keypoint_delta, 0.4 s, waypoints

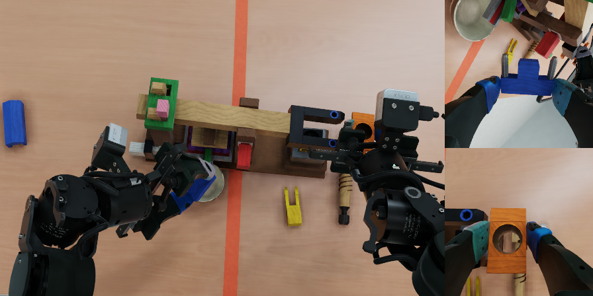R 187 793 265, -2 67 74, 99 12 -8, 30. L -33 776 186, 69 65 30, 49 -74 46, 47. Camera 914, 0 96 29, 100 0 0

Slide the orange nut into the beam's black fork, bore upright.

R500499501528504496469497502 L508498494485517490534452531
